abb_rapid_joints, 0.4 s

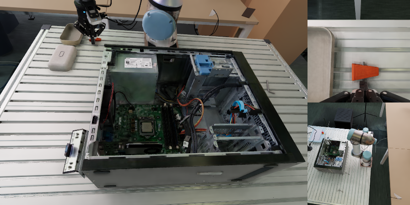R joints -15 -96 149 -144 -91 -105, 316 52 16, 0 0 -100, -100 0 0, 2. Camera 129 734 483, -12 -59 -80, -99 6 10
MoveAbsJ [-14.9,-95.6,149.2,-143.6,-90.7,-104.9], vmax, fine, tool0;
g_MoveTo 1.7;

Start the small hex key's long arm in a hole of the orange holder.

g_MoveTo 16.7;
